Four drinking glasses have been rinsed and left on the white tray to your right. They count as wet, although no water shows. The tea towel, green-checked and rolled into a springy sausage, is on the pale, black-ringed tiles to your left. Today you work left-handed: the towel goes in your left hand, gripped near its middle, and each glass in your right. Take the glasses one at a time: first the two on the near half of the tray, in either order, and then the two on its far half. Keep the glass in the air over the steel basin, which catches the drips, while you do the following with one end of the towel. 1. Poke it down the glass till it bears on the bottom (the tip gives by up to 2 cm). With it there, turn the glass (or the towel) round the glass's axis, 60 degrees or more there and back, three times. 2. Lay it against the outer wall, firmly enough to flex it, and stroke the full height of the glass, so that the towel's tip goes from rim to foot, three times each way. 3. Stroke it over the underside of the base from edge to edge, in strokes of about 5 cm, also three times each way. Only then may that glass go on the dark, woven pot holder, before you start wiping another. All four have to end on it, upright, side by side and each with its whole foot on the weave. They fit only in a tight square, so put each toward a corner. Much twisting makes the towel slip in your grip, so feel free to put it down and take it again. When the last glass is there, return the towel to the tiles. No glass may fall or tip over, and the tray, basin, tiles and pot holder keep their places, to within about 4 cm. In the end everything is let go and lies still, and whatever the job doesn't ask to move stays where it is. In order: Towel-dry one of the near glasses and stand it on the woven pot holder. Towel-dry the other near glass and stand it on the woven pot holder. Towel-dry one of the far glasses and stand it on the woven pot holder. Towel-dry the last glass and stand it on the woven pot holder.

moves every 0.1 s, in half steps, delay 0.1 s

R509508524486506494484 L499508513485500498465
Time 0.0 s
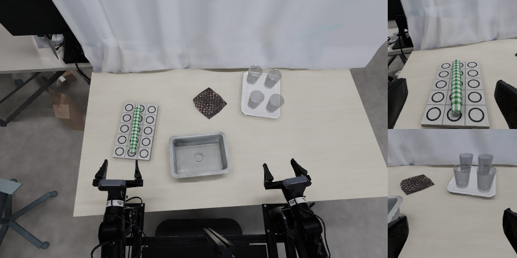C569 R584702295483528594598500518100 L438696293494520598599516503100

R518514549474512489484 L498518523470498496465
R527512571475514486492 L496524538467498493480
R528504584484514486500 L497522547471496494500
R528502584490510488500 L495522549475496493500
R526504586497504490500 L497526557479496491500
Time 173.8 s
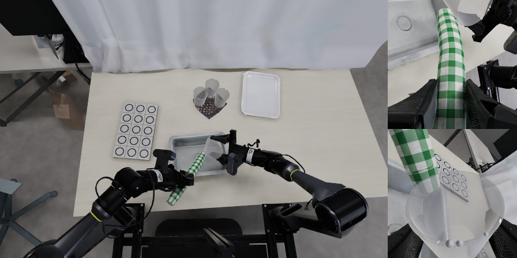C569 R521701311413534534500429571063 L499688279563575519577441477031

L509524539
L512534549
L516544558
L517548562
L518548563
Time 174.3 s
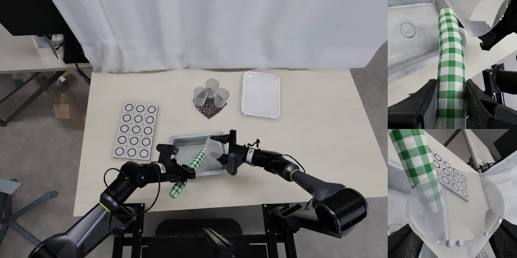C569 R521701311413534534500429571063 L501695287563576518577441476031

L514530542
L508512523
R496484514500500508490 L479514506
R491468527502500516490 L451526502
R488460532504498522490 L443532495
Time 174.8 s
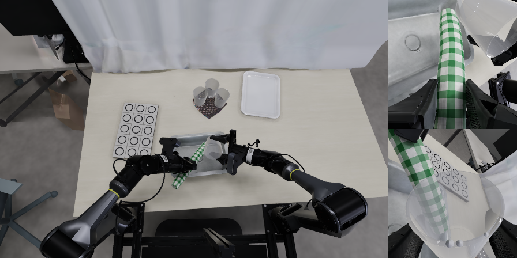C569 R521701312412533534501429571063 L500702294563575519577441477031

R492466523461512532490 L454520490515510496490
R498478513418524542490 L466508491529518492490
R500488508385532549490 L471502494541522490490
R500490506374534553490 L474500497545522489490
R502492506370534554490 L474498497547522491490
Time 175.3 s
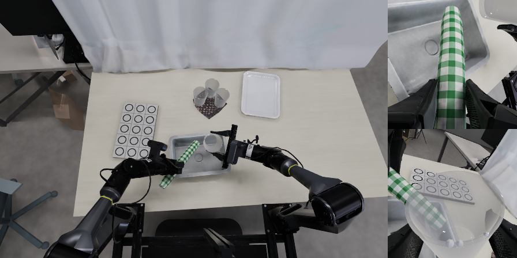C569 R519697315410527533524466591063 L490707295566570527574444464031

R502492506369534552490 L474498497549522490490
R502492506369534552490 L476496496549520490490
R502492506371534551490 L478496496552520492490
R501492504371534551490 L478494496552518492490
R501492504373534551490 L481494497554516493490
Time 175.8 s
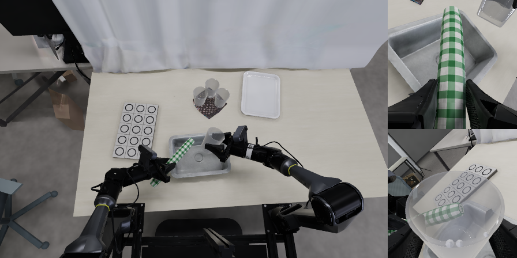C569 R519698315409526533542559568063 L482709296572557541568457440031

R499484511413522539490 L493492496538514493490
R496476516456510527490 L503488495521510494490
R495472518488504518490 L509488493506506492490
R495474518499502513490 L510488493502504491490
R496476516501500512490 L512490492500504492490
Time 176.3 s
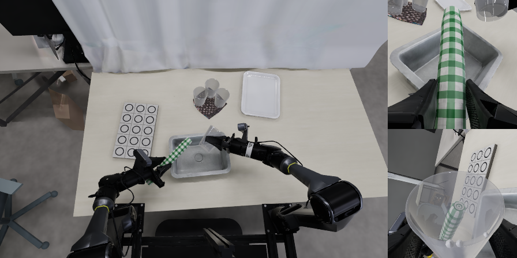C569 R518696316409523533533590528063 L479709297574548547564471429031

R497476518501502512490 L512490492500504494490
R497476518501502512490 L509492493500504494490
R499478517501502510490 L505494495
R500482515502502508490 L503496497
R501486510
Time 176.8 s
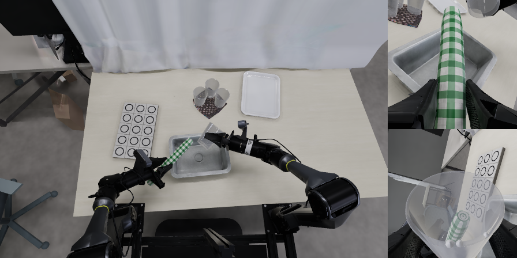C569 R517693318407518533528592528063 L480707296576545546562469428031

R502488508
R502488506
R502488506
R502490506
R502490506
R501494504
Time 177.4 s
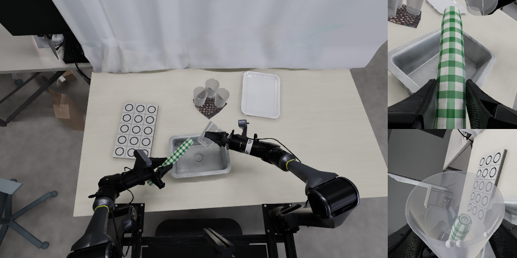C569 R517692319407516534527592528063 L480707296577545546562468428031

R501496502
hold
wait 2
L523486492
L543472482501498498490
L541472492
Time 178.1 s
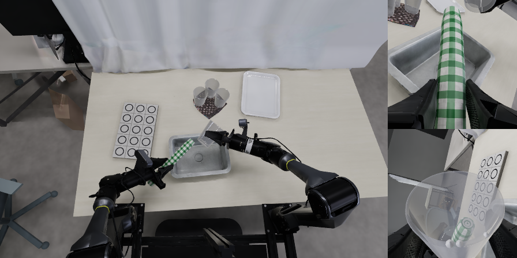C569 R517692319407516534526592529063 L482707295577545545561468427031

L529474508
L530474496
L540464478
L544462458
L542462451
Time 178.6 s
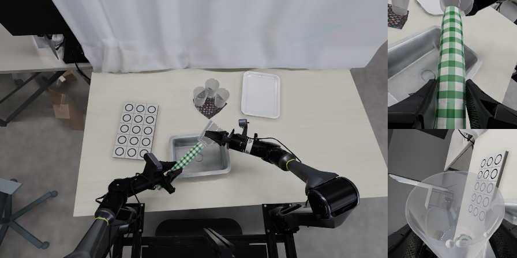C569 R517692319407516534526592529063 L491703290577546544560467427031

L523470471501492498490
L509476493501492496490
L485488529505494496490
L471500550508498498490
L457510562506502500490
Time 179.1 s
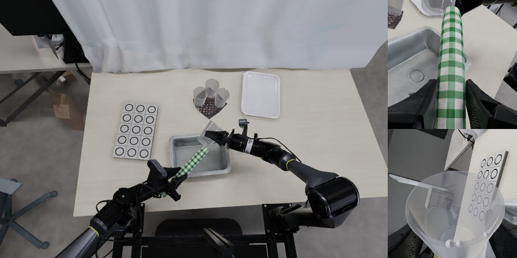C569 R517692319407516534526592529063 L494700287576545547563467430031

L454518559506504498490
L467512536504504499490
L484504517506506500490
L497500503
L518488482
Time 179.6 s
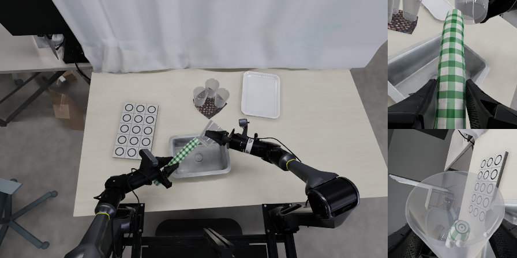C569 R518692320407516535526592529063 L487703296577543548563467429031

L537476462
L547472445
L545468439498496499490
L526474461499492498490
L509480489501490498490
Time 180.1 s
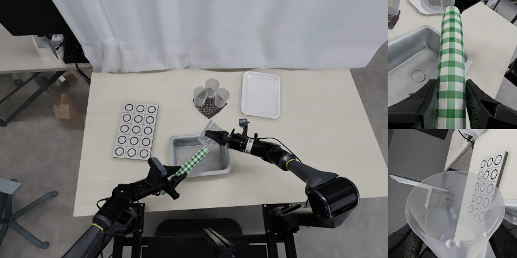C569 R518692320407516535526592529063 L495701285578545543560467427031

L499482504506492498490
L483492530506496498490
L471500550
L459510560506502498490
L456518556506506498490
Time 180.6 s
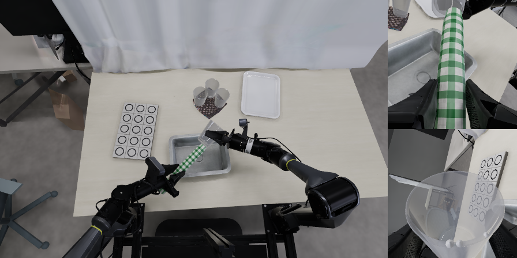C569 R518692320407516535526592529063 L492701289576545548564467430031

L469510538506506498490
L484504517504504501490
L497498505
L518488482
L537476462
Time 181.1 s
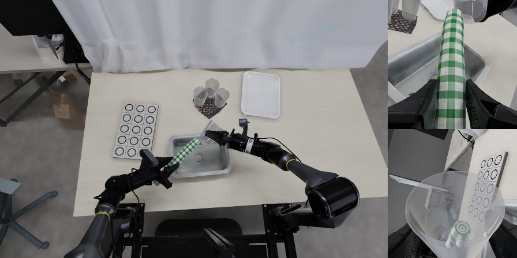C569 R518692320407516535526592529063 L487704295576544547562467429031

L545470448
L544466442501496498490
L525472464501494498490
L509478489503492497490
L499482504503494497490
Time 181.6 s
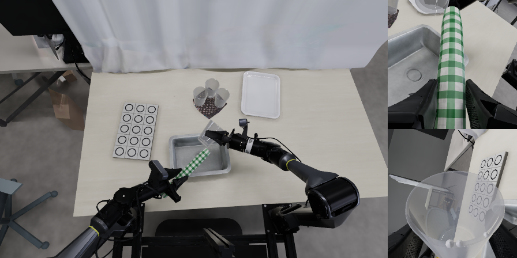C569 R518692320407516535526592529063 L495701284577545544561466428031

L485492529506498498490
L471500552506498498490
L459510560508502500490
L454516557506504498490
L469510538506504498490
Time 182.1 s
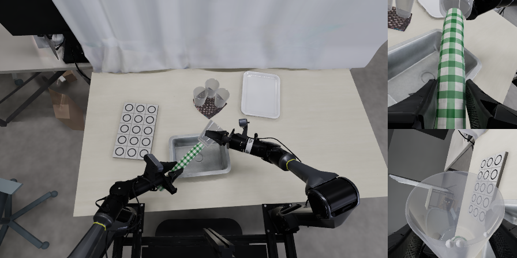C569 R518692320407516535526592529063 L490702292576545548563467430031

L486504516504504499490
L497500505
R515496517510506493490 L474510503499492511490
R528490534523514485490 L451522502494478523490
R536498552531520477490 L433526519490468530490
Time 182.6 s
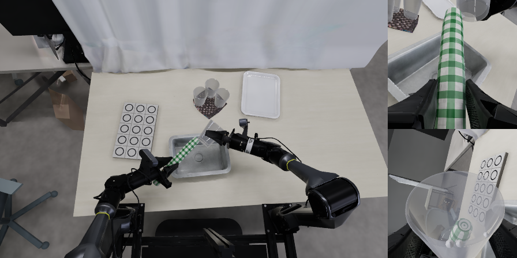C569 R518691320408516536527591530063 L485704296574546548565468431031

R537510564534524472490 L423524536488462532490
R530524570533524470490 L422516555492460531490
R527534571531522468490 L423508567494458531490
R518530555520516476490 L442500554498470523490
R514538550518514474490 L447498556500472523490
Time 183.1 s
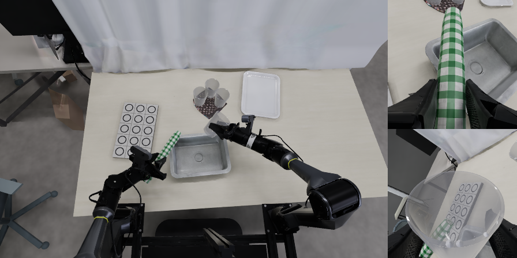C569 R524694331417523551547577543063 L471709303550563559585477452031

R510542549519514472490 L445502561498470523490
R508540543518512474490 L450500558500472521490
R508542543517510472490 L443498564504470522490
R507544546517510472490 L441498569508470521490
R506542544515510473490 L441496569510472520490
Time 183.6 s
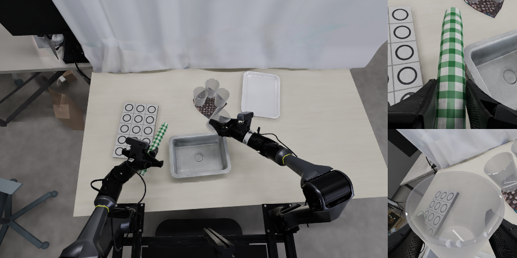C569 R526702339425530560563562547063 L462712312531571563594487469031

R506542542515510473490 L438492574512470520490
R506542542515510473490 L438492576513472517490
R506542542517510472490 L436490581518472518490
R505530532511508480490 L453486561516480512490
R504530530511506480490 L451486562517482510490
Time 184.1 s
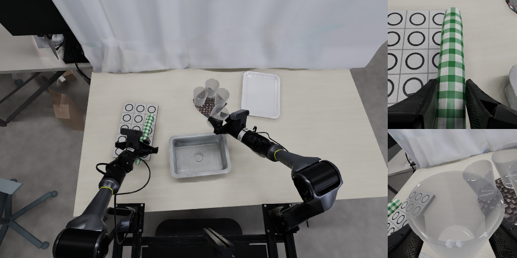C569 R527709346435535567575545549063 L451716323511574567599498487031

R502532535512506478490 L449490569518480512490
R501526527510504483490 L458488558519488507490
R502530529511506480490 L451488562521488507490
R502522520508504485490 L464484548519492503490
R501528527509506481490 L467502551518498497490
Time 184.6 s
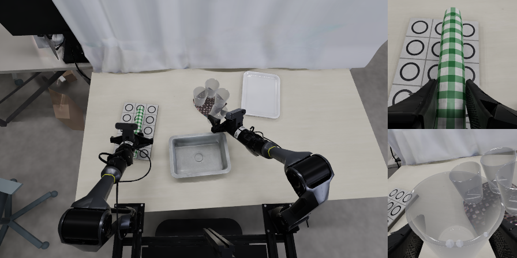C569 R528715351441538572581533549063 L442719331499572570600503498031

R500530529510506478490 L475514551517502495490
R499534532510506478490 L481520551514504492490
R500530529509506481490 L488516547515504494490
R500522521506504486490 L496500538515504494490
R499520519506504486490 L502486530515504496490
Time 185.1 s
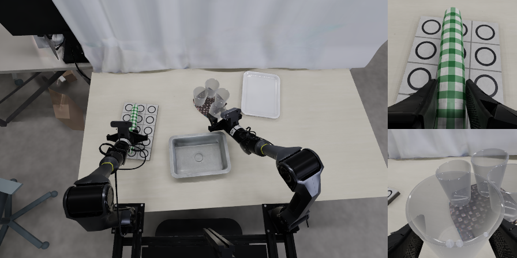C569 R528720356449540576586520547063 L435727337498570571600501501031

R497520519506504486490 L505478526514504498490
R497522519506502486490 L506476521513504501490
R499520517506502486490 L505476519513504501490
R498518515505502488490 L507476519512504499490
R496514516505502488490 L507476519512504499490
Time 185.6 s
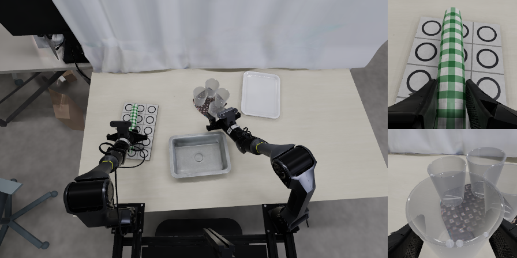C569 R528724359454541579588510546063 L435727338499569572600500501031

R496514516506502490490 L505480517508504500490
R496514514506502490490 L503486512506502500490
R498510509504502493490 L502490506
R498504507 L501496502
R498498507
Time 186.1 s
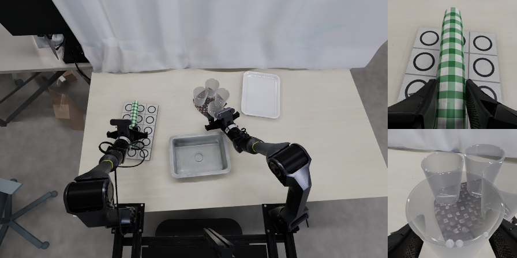C569 R527726360458542580589505545063 L435725340500566575600500500031

R497498505
R497500505
R497500505
R497500503
hold
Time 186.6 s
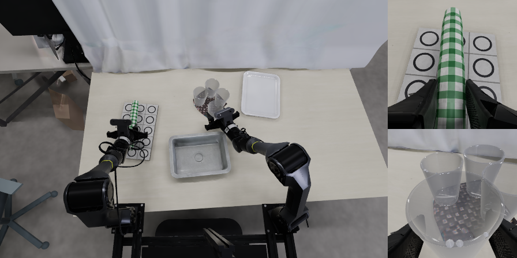C569 R527726361458542580589504545063 L435725340500566575600500500031

hold
hold
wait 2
R494510514 L502520499
R489518526 L500538500
R486522533 L499550498
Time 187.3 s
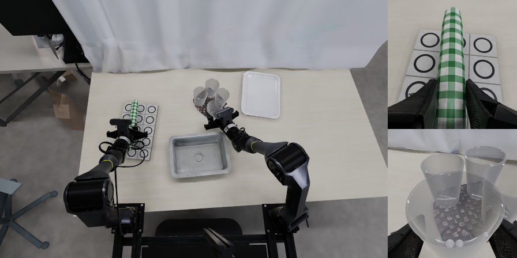C569 R526727362458541581589503545063 L435725341500565576600500500031

R489520528 L500554492
R494518523 L500548492
R497518518 L502540491
R499514511 L502530493
R501514510 L502526491
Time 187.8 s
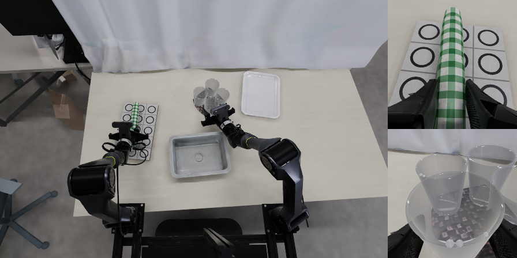C569 R523730367458540581589503545063 L435732341500564577600500500031

R501516510 L504526491
R499516511 L504528491
R499518511 L504530491
R500516508 L504526491
R502512506 L504522491
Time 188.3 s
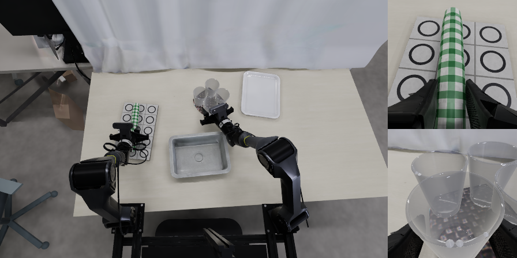C569 R522732370458540581589503545063 L435735342500564577600500501031

R502508501 L504518491
R504504501 L505516488
R504504499 L503516489
R504504499 L503516489
R502504499 L504512493
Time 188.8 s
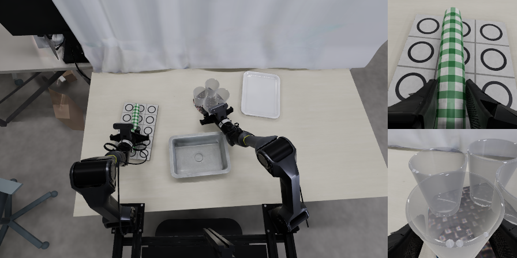C569 R522733370458541581589503545063 L435736341500564577600500500031

L503508495
L501506498
L501504498
L501504498
L501504496
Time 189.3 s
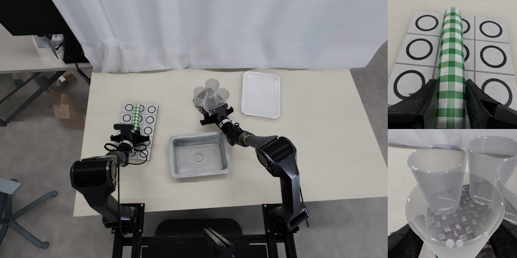C569 R523734370458542580589503545063 L435736341500565576600500500031

L501504496
L501504496
L499504498
L499504498
L499504498
L499504498
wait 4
R500498500500500500514 L499502498498500501535
R500498500500500500510 L499502498498500501535
R500500500500500500508 L499502498498500501528
L501492504502500499508
R503506497 L500488506
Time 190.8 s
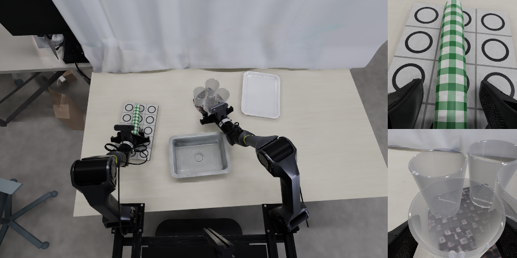C569 R522733370458541581589503545073 L435738340500567574600500500064

R503506497 L500490506
R501504498 L500490506
R509494487 L501482496
R514482477 L501474487
R525460456 L500462463498500501500
R533442439 L500456442492500500500
R532444437 L500458440489500499500
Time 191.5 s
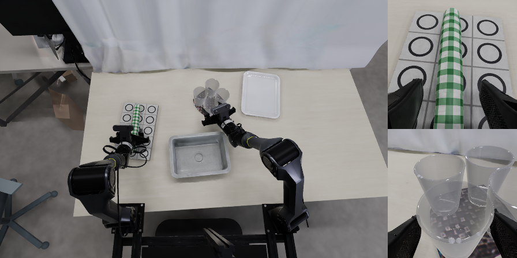C569 R525728366458541581589503545073 L436733337500566575600500500065

R526458445 L498468449491500498500
R520476455 L497478461494500500500
R516488460 L498484470
R509500473 L498490480
R514494467 L497486474496498499500
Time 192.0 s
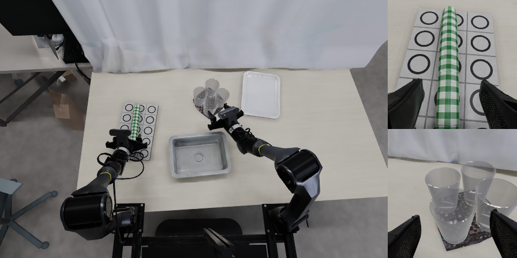C569 R530717358457539582589504545073 L436726329501569573600500498065

R519486457 L497478468494498500500
R514492463 L496484472494498500500
R506502477 L495496483
R502512487495498497500 L495502491
R501516489495498497500 L496502495
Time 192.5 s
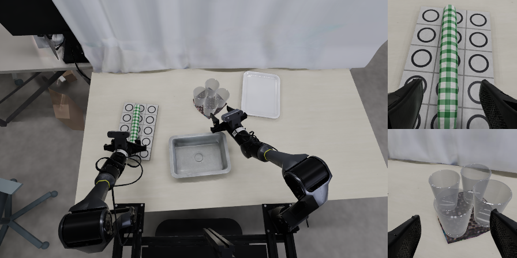C569 R532713354457538582589504545073 L436723325501570571600500499065

R501516489495500497500 L497502497
R499514490 L497502497
R500510494 L497502497
R501508496
R501504498
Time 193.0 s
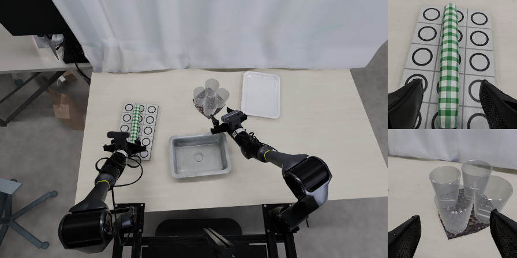C569 R532715352457540581589504545073 L436723324500571571600500499065

hold
hold
hold
hold
hold
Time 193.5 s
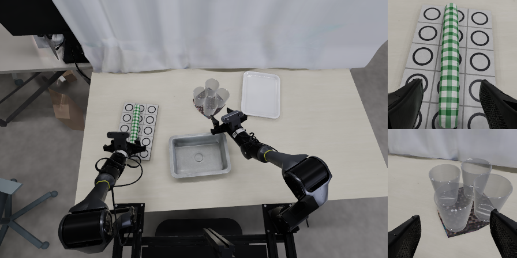C569 R532715352458541581589504545073 L436723324500571571600500500065

hold
hold
hold
hold
hold
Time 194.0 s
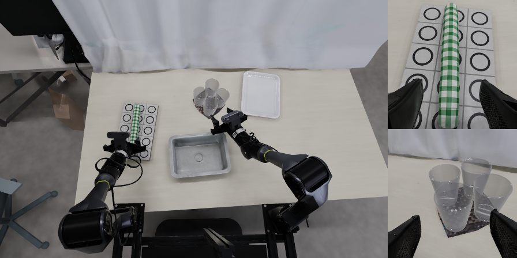C569 R532715352458541581589503545073 L436723324500571571600500500065

hold
hold
hold
hold
hold
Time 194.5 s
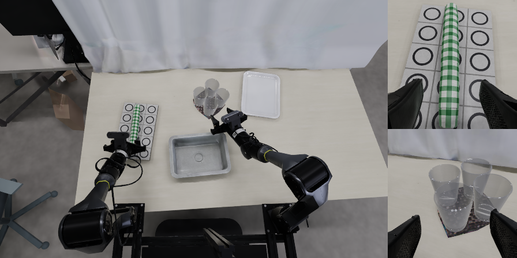C569 R532715352458541581589503545073 L436723324500571571600500500065

done
